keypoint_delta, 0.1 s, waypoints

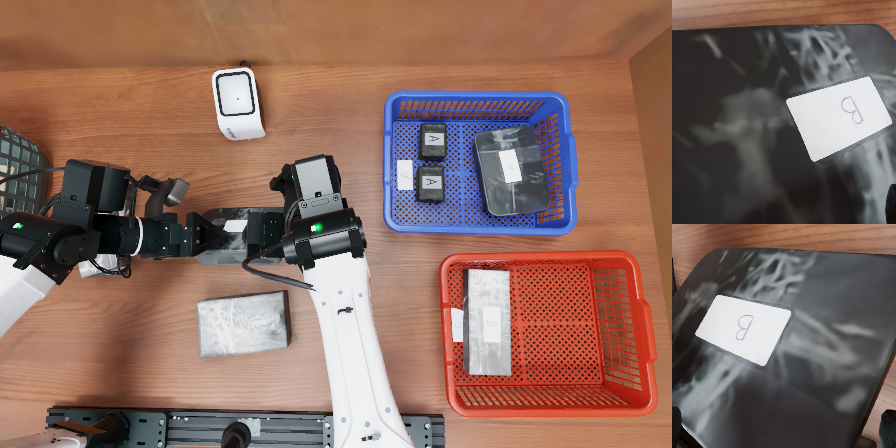R -135 567 54, -64 77 4, 77 63 2, 81. L -250 581 52, 61 79 3, 79 -61 3, 86. Camera 699, -4 99 13, 100 4 0

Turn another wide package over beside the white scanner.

R498530540487467454481473386 L510517545512465450528467390
